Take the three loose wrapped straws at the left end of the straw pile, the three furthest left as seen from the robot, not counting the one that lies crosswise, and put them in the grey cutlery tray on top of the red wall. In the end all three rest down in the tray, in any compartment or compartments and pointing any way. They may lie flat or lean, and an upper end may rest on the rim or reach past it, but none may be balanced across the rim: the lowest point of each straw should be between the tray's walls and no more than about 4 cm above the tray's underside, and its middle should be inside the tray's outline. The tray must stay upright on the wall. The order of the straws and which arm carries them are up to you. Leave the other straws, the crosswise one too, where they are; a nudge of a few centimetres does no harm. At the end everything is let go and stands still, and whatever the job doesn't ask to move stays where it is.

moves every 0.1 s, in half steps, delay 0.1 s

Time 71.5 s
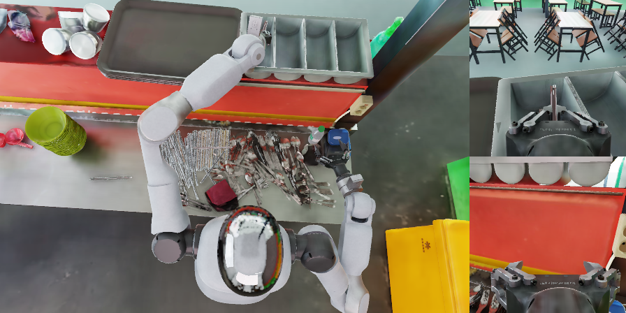C573 R600756349479525595597497522102e608768194 L532706445526556579596495472008e446665324

L500514500
L496512502
L498508502
L498504500
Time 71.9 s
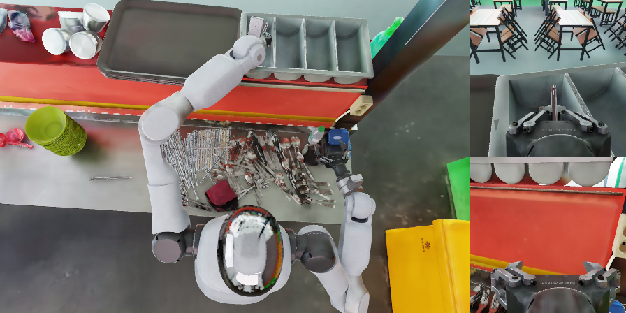C573 R600756349479525595597497522102e608768194 L532708445526556579596495472008e447665324

hold
hold
L500502502500500502518
L500502500500500502518
L500500500500500500515
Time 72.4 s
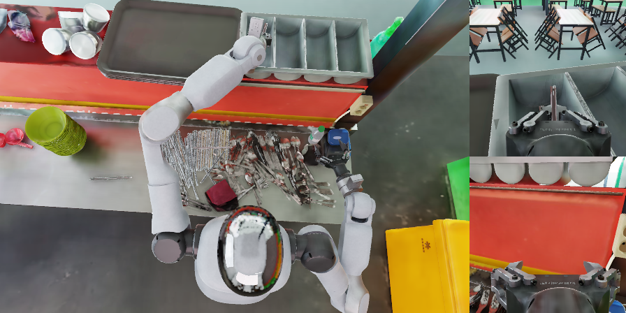C573 R600756349479525595597497522102e608768194 L532708445525557578596496472021e447665324

L498500500500500500505
hold
hold
hold
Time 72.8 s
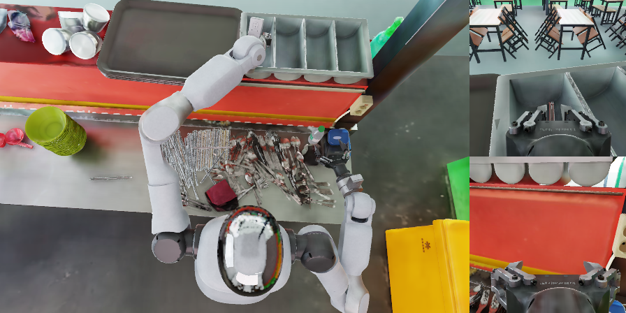C573 R600756349479525595597497522102e608768194 L532708445525557579596496472025e445665323

L499472488504502496500
L495442478508504490500
L484414461511506486500
L478408449511506484500
L482440455509506488500
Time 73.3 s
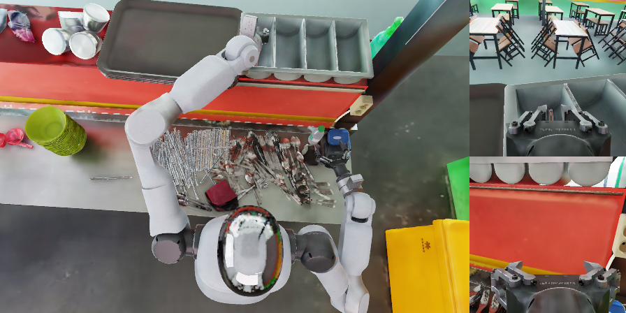C573 R600756349479525595597497522102e608768194 L528693439532548581595489469025e437662319

L487478467504504496500
L487500475502502498500
L483492477
L479494477504502498500
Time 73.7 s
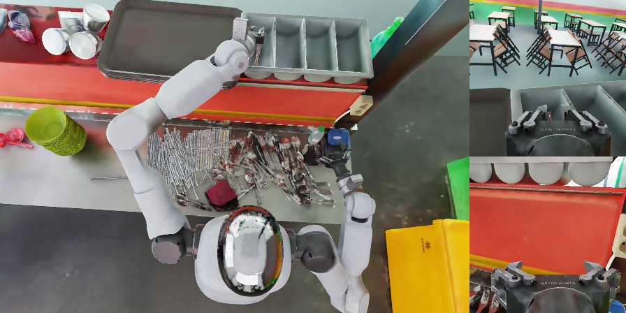C573 R600756349479525595597497522102e608768194 L525690434534546582594488468025e428660316

L483492477
L483494477502502496500
L487492481
L483498481502502498500
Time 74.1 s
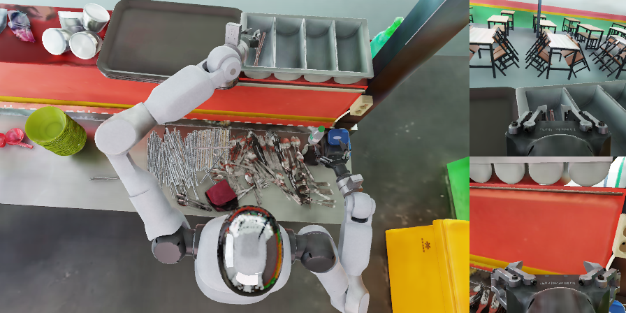C573 R600756349479525595597497522102e608768194 L521688430536543583593487466025e421660312

L481500479
L479502479504502498500
L481502479
L479506479e475498481
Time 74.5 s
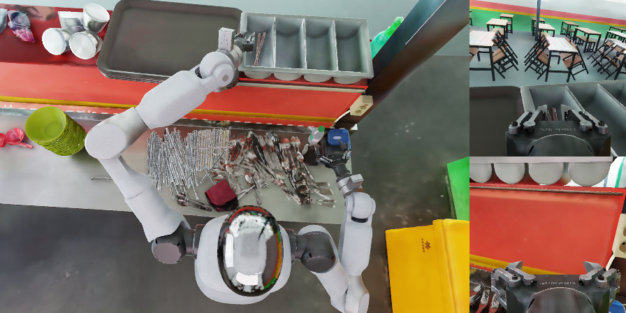C573 R600756349479525595597497522102e608768194 L517688426537541583593486465025e416661310

L481504479
L479504479502500498500
L479504481
L479506481502502500500
